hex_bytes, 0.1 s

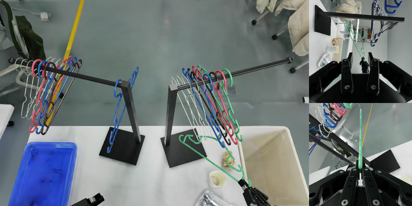R 315 868 133, -47 29 84, 72 68 17, 6. L -215 886 85, 83 5 56, 0 -100 9, 39. Camera 1223, -1 88 48, 100 1 0

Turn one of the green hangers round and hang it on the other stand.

86583D81A7C586B74CFFF8008008008008008008B1
